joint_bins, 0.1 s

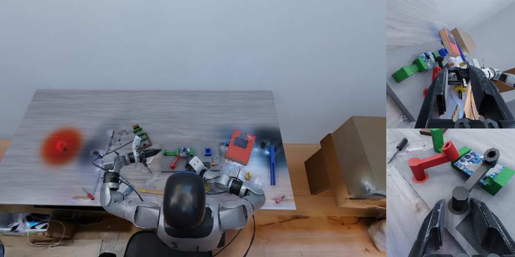R joints -35 -39 61 -16 50 19 -17, 273 21 31, 57 66 -49, 75 -66 -2, 30. L joints -28 65 -8 17 -78 58 -59, 297 154 148, 35 -93 -15, -49 -31 81, 25. Camera -99 -28 1049, 50 3 -87, 2 -100 -2

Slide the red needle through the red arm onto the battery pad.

128 128 128 129 128 128 129 99 128 128 128 128 128 128 128 81
